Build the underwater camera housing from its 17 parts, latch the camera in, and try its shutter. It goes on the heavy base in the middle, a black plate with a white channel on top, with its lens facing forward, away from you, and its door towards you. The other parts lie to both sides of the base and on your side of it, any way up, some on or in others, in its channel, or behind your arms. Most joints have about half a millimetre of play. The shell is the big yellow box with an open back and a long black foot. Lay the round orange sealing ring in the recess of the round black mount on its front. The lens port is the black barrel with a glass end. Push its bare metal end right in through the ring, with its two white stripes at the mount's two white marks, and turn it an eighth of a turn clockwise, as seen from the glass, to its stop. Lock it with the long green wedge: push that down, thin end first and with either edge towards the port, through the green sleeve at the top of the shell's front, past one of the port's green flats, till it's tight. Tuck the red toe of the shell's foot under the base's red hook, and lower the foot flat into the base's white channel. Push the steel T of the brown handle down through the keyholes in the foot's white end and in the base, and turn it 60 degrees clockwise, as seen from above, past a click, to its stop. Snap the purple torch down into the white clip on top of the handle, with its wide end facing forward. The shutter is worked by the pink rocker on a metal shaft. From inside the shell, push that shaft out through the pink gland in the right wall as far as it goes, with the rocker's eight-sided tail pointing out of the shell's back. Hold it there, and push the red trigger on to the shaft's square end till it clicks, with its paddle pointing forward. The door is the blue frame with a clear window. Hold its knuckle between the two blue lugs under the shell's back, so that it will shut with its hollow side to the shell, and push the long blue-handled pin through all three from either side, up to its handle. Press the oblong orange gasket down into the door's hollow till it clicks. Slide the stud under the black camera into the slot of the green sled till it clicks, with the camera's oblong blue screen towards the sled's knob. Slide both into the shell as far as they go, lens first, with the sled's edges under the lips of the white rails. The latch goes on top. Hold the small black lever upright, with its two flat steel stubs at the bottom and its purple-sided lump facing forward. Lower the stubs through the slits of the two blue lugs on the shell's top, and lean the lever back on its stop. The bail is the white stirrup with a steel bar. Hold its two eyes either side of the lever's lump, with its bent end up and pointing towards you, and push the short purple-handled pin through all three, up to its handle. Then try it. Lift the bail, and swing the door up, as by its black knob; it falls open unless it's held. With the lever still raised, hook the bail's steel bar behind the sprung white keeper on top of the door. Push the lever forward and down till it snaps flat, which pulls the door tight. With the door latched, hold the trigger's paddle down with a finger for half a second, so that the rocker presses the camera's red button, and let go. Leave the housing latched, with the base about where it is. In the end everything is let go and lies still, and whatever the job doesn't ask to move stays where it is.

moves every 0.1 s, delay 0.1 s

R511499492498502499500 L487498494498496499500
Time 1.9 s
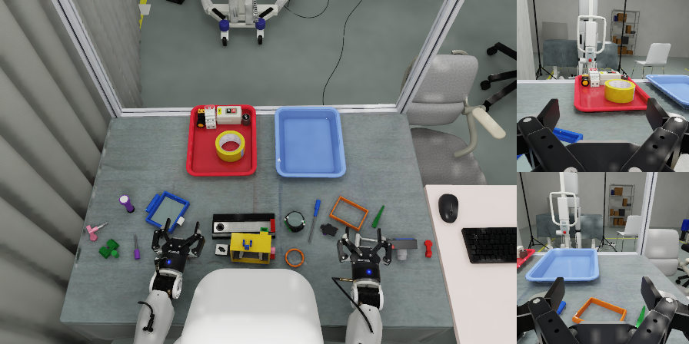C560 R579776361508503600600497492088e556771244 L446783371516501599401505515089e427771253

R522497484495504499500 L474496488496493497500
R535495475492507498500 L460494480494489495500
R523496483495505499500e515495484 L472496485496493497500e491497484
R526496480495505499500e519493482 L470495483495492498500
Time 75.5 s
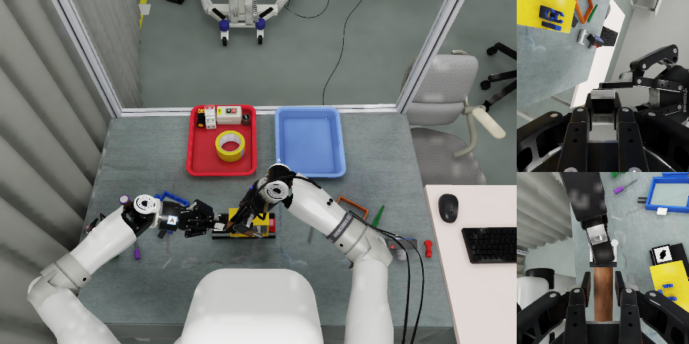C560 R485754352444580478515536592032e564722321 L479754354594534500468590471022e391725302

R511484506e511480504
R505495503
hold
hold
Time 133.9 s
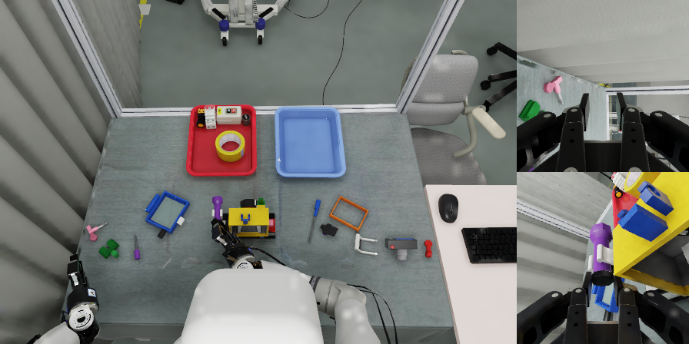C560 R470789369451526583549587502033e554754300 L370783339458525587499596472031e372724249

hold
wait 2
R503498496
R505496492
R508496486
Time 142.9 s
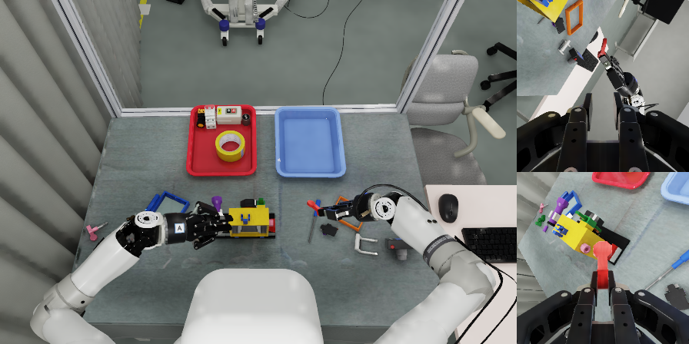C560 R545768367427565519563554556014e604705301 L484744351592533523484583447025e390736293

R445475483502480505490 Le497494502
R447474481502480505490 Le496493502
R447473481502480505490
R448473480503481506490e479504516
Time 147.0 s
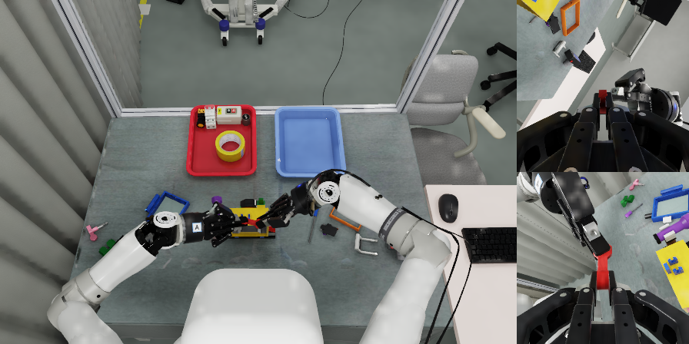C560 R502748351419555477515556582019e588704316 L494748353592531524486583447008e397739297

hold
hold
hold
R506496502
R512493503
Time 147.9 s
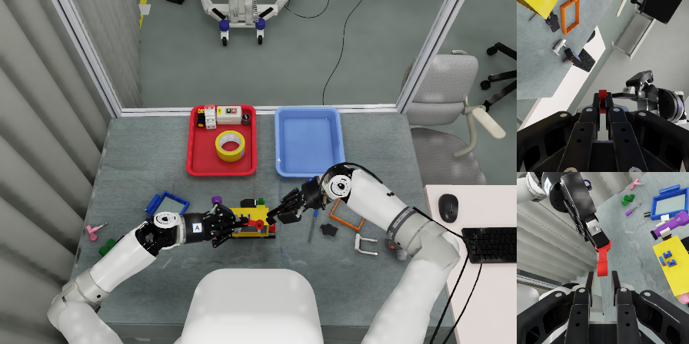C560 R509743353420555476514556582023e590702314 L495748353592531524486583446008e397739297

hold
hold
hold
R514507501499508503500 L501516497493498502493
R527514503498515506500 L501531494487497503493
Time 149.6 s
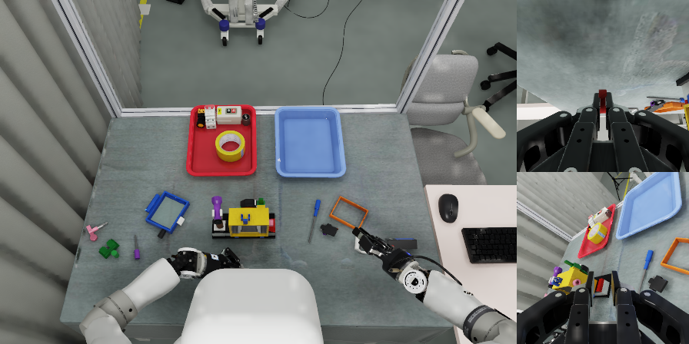C560 R575769353447530580567572517023e621708266 L495812334579561501500502400008e410755291

R555522483500531502500 L499499502
R555520480500532502500 L498499502
R554518477500532502500
R554516476500532502500
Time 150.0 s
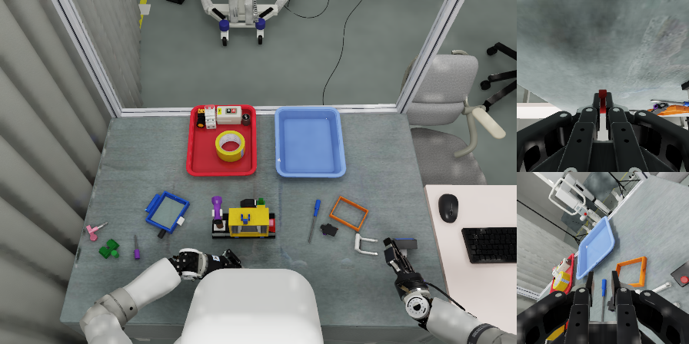C560 R600777347490527596565575486023e622708261 L495812334579561500500501400008e410754292

R552514474500532502500
R551514473500532502500
R538511477500524502500 Le497495504
R528507483500517501500 Le497495505
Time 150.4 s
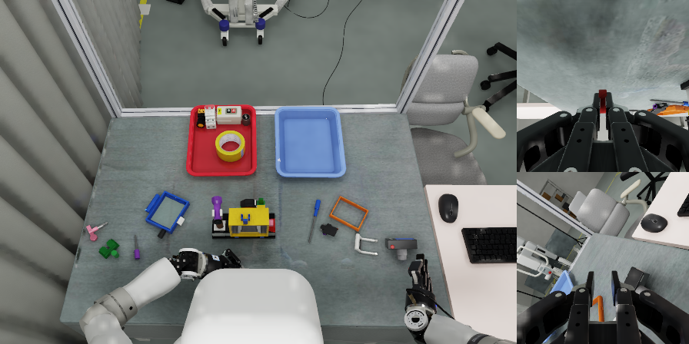C560 R622782336534526590549577459023e621710260 L495812334579561500500501400008e410754292

R514503492500509501500
R502501499
hold
hold
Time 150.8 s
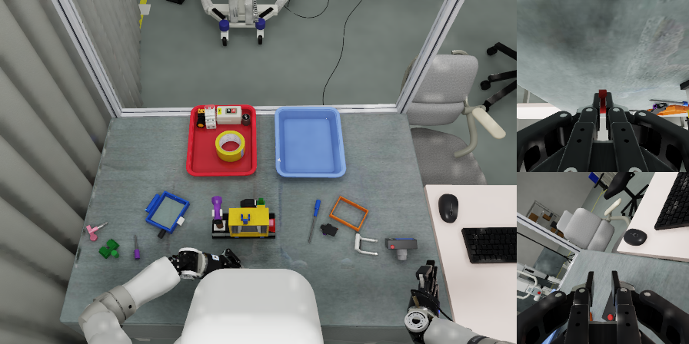C560 R627783333544526586544577454023e621711259 L495812335579561500500501400008e409753293

hold
hold
hold
hold
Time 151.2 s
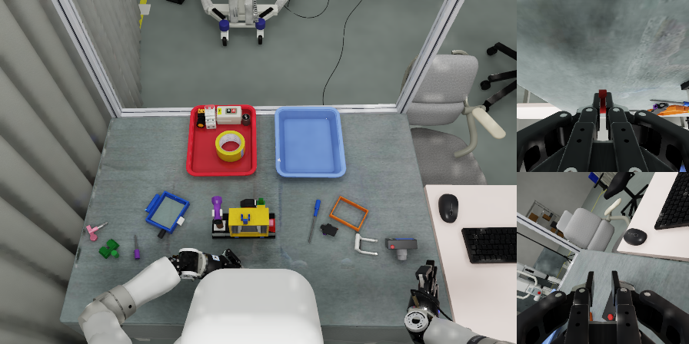C560 R627783333544526586544577454023e621711259 L495812334579561500500501400008e410753293

L501514499
L501528499
L502521497
L502507498
hold
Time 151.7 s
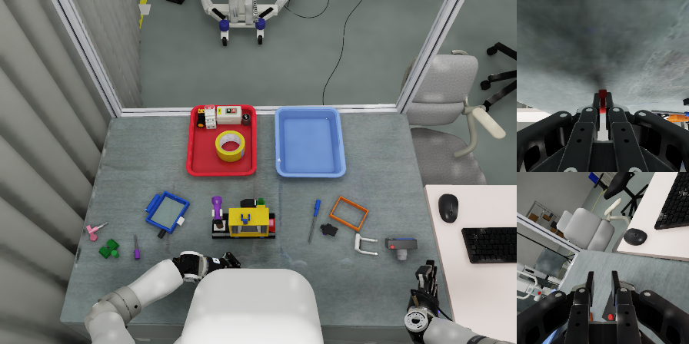C560 R627783333544526586544577454023e621711259 L495819334579561501500501400008e413754293

hold
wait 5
L500502499
L500503499
L500504499
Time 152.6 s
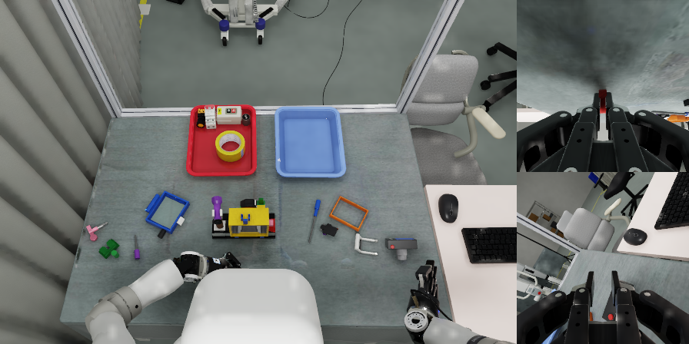C560 R627783333544526586544577454023e621711259 L495819334579561500500501400008e413755293

L500504500
L500505500
L500505500
L500505499
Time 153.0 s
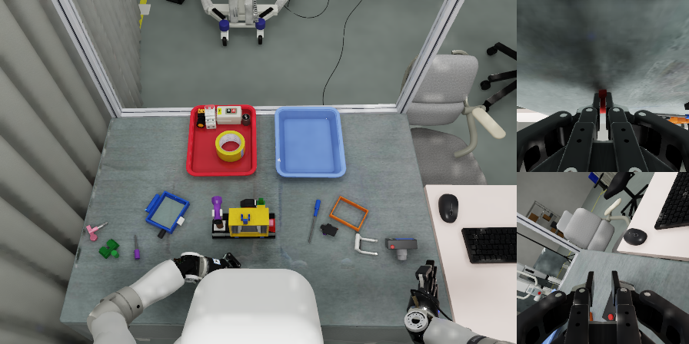C560 R627783333544526586544577454023e621711259 L495821334580561500500501400008e414755294

L500500500500500500493
hold
L499500500
hold
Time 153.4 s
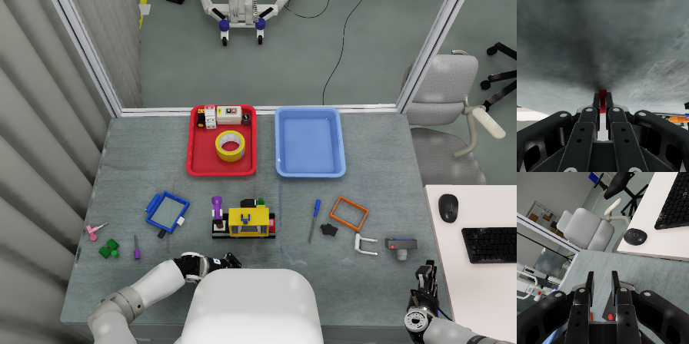C560 R627783333544526586544577454023e621711259 L496821334580560501500501400008e414755294

L499500500500500500514
L499500500500500500509
L499500500500500500506
hold
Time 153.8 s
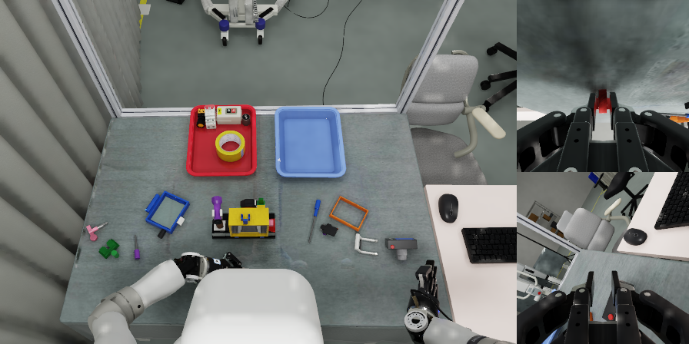C560 R627783333544526586544577454023e621711259 L496821334580560500500501400017e414755294

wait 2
L496497500
L492493500
L486489500
L482487501
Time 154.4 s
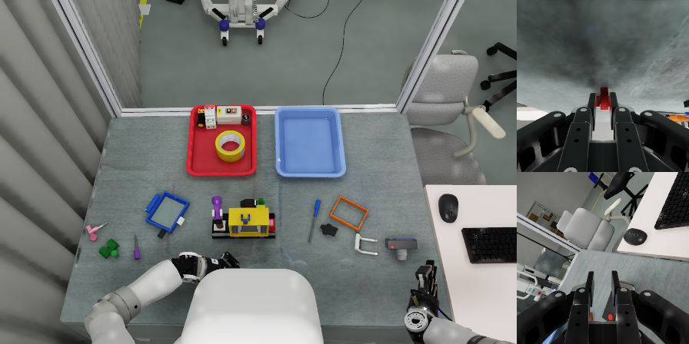C560 R627783333544526586544577454023e621711259 L493819334580560500499501400017e411754293

L464491511501488499521
L450494521503477497521
L441499521502474498514
L443499520501474498500
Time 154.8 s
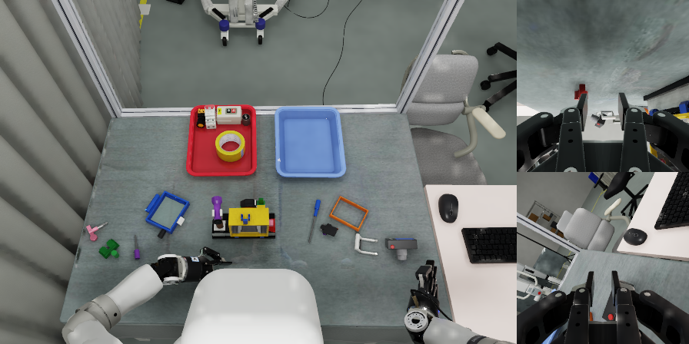C560 R627783333544526586544577454023e621711259 L478815341580557519521504402036e401751286

L444499520502474498500
L444499520502474499500
L443499519501474499500
L444498519501474499500
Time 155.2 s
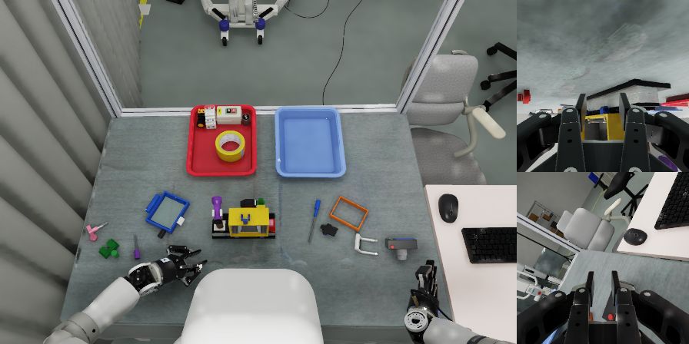C560 R627783333544526586544577454023e621711259 L455814351568554550557505418038e392749276

L444498518501474499500
L444498518501474499500
L443498517501473500500
L442497517501472500500
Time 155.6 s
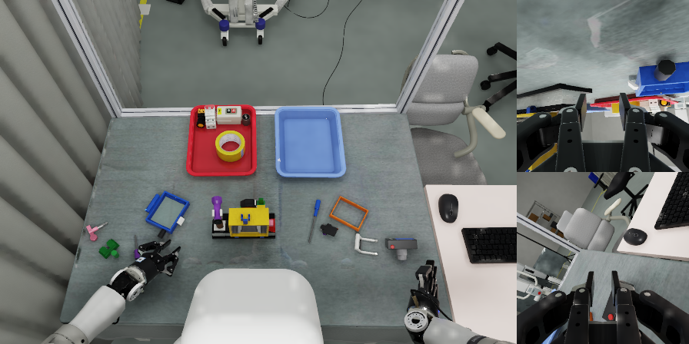C560 R627783333544526586544577454023e621711259 L431812360543552574584506446038e389748269

L443497515501473499500
L443497515501472498500
L444498513501472498500
L445498511502472498500
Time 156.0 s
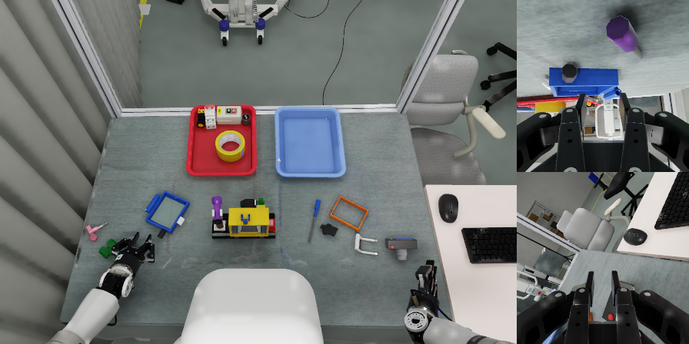C560 R627783333544526586544577454023e621711259 L406810368510550586599505485038e389749267

L443501506502471497500
L444504503501470497500
L444509495500471498500
L447513491501472497500
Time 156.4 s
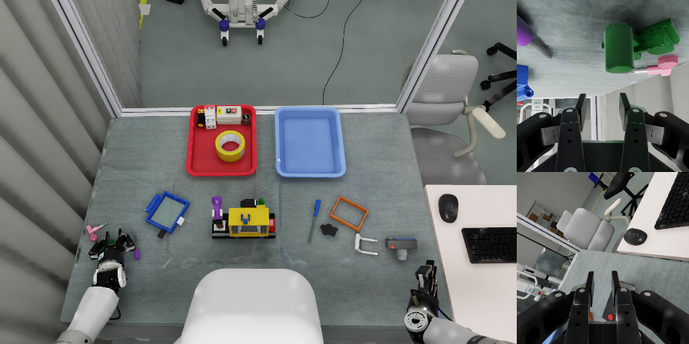C560 R627783333544526586544577454023e621711259 L381811370474549583596503529038e393753268

L460514487500479498500
L476513488499486499500
L488507493500493500500e510507502
L498502500e507505500
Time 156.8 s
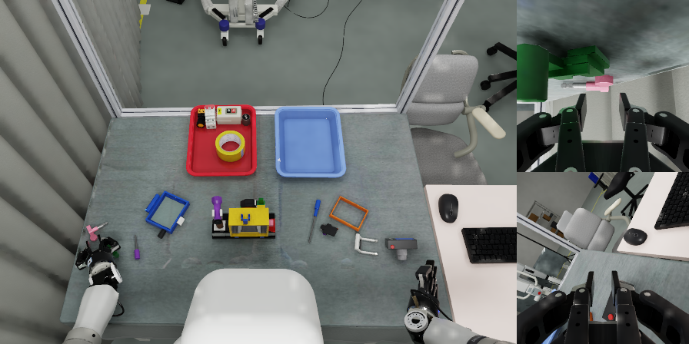C560 R627783333544526586544577454023e621711259 L366816365453549573585502553038e398756270

L501503499
L500502499
hold
hold
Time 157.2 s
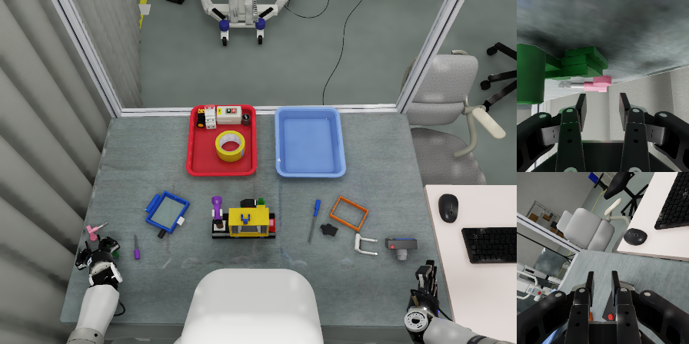C560 R627783333544526586543577454023e621711259 L366816365452549573584501554038e399757271

L497506505
L493511511499499499500
L493508515
L494505515
L496503511
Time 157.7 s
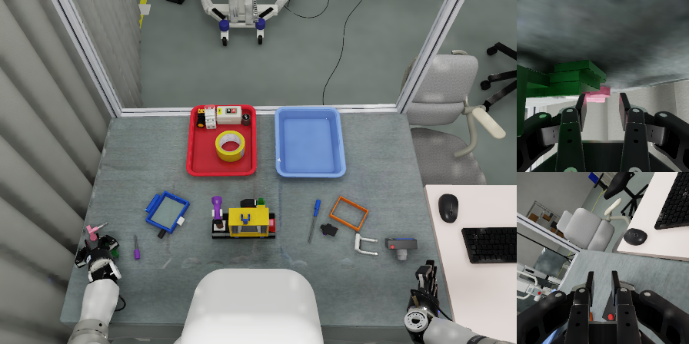C560 R627783333544526586543577454023e621711259 L363821368452550572584501555038e402757277

L498501508
L499500505501501500463
L500499503500501500463
L500499501500500500476
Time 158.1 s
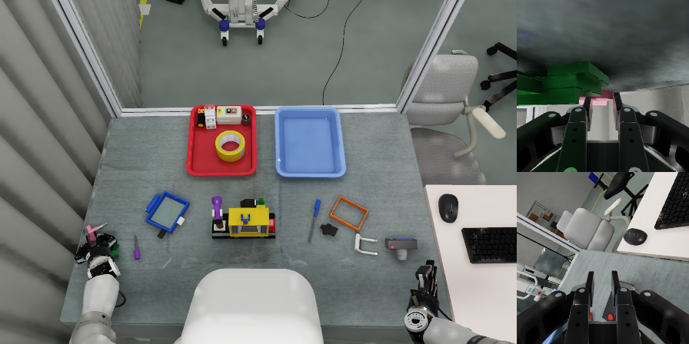C560 R627783333544526586543577454023e621711259 L362821371453550573584501554024e404756281

L501500501500500500479
L501500501500500500479
L500499501500500500479
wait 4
R487496503501496503500 L500495500
R473492507501493507500 L500491500
R460485511501490511500 L498484498
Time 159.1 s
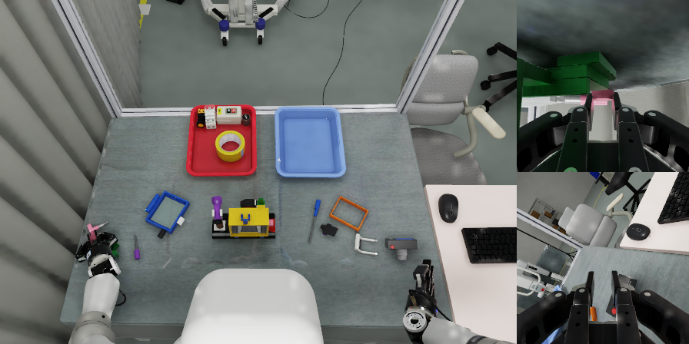C560 R623782334540527587542579456023e621711259 L363820372453550573584501554022e403756280

R451480514502488513500 L497478498
R448479514502487513500 L517474502507506502490
R448479514502487513500 L538473506514513503490
R448478513502487513500 L548476503515515503490
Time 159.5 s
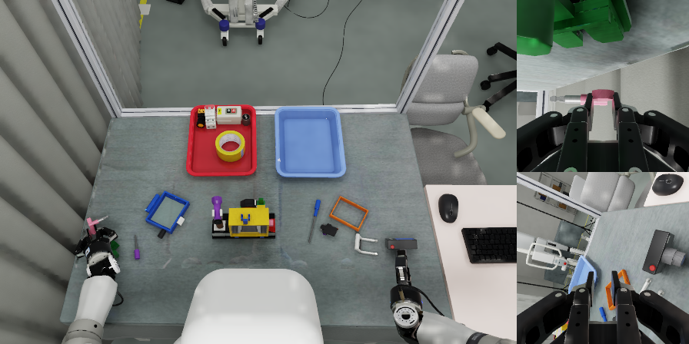C560 R602775340518531593533588465023e622708260 L368810373457544579587498549022e399756274

R448477512502487513500 L547475501515514503490
R448477511502487512500 L546474501514514502490
R447477511502486512500 L547474500513514501490
R446477510502486513500 L548472499513514501490
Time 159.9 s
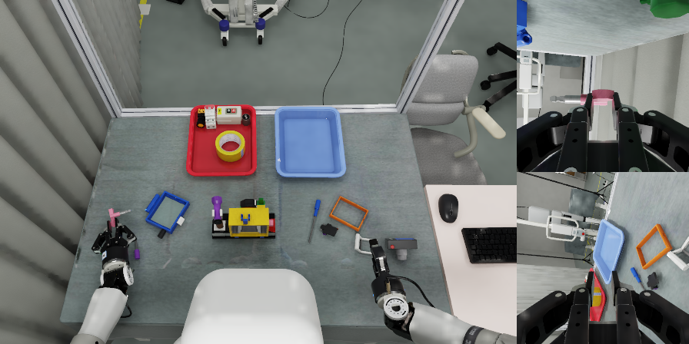C560 R579767345493530595522594472023e622708262 L388798375475523594596492528022e399758265

R447476509502486513500 L547472498513513501490e506506487
R446476508503486514500 L547472498513513501490e508506490
R446475508503486514500 L547472497513512500490
R446475507502486514500 L546471497513512501490
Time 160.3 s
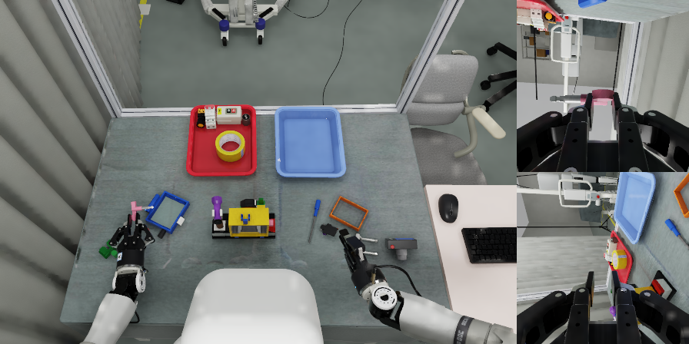C560 R557757348468523592507597478023e620711266 L409785374494503600599490506022e400760261

R447474506503486514500 L547471497513513500490
R446473505503486514500 L547470496512513500490
R446472505503486514500 L547469496512512500490
R446472504503485514500 L547467496513512500490
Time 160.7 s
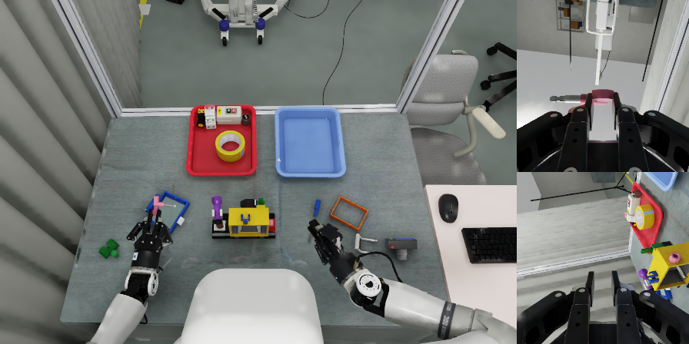C560 R534747351446511584491598482023e616717275 L428772373512484598599491486022e402760261

R448472504502485515500 L547467496513513500490
R449471503502485515500 L547467496513513500490
R448470502502485515500 L546467495513512500490
R459476502501489512500 L546466494513512499490
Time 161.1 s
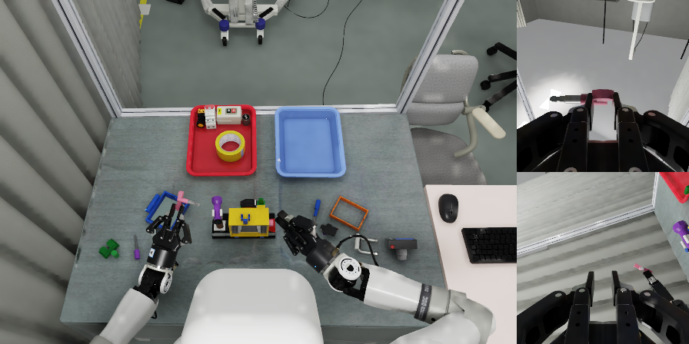C560 R512736352428495570474594480023e609724285 L448759370530467589594496467022e404762265

R470482502501492508500 L546466494512512499490
R485491501501496504500 L547465493512512500490
R496497501 L546465493513512500490
L546465493513512500490e518504519
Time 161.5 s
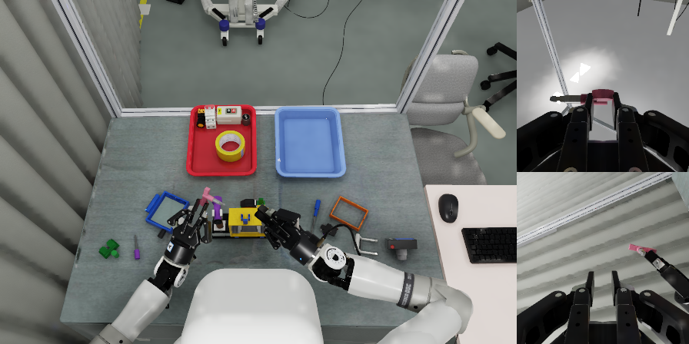C560 R502730353423487562466592478023e603728292 L467745367545452575587503450022e409763271

L545465492512512500490e519503521
L535473494509509499490
L526479495507507499490
L513489498504503500490
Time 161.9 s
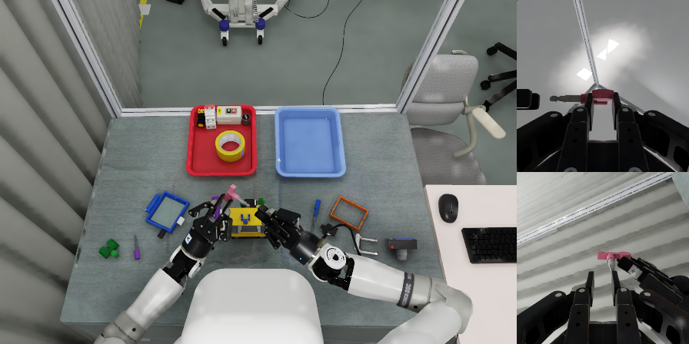C560 R502730353423487562466592478023e603728292 L483733364555441560578511439022e415763278

L504496500
hold
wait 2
R491499506
R482497513500500501500
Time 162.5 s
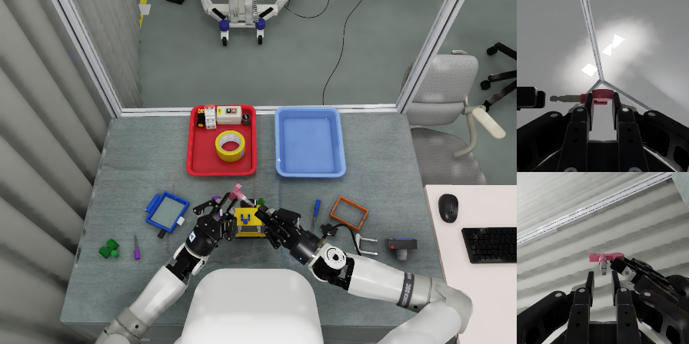C560 R502730353423487562466592478023e603728293 L486731363556440557577512438022e416763280

R481496513
R484497511
R488498509
R491497506
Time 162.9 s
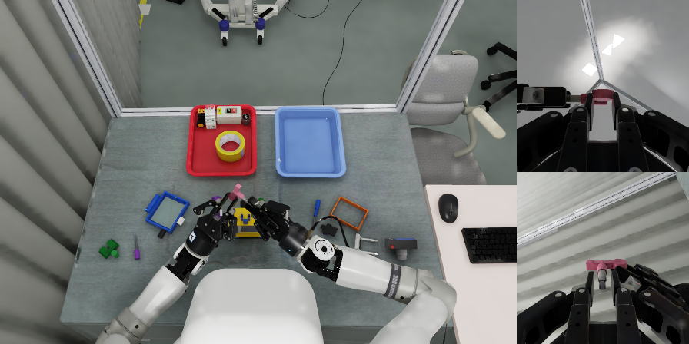C560 R495729358423486562465591479023e597730298 L486731363556440557577512438022e416763280

R496499503500500500477
R499500501500500500477
R500500500500500500488
R500500500500500500490
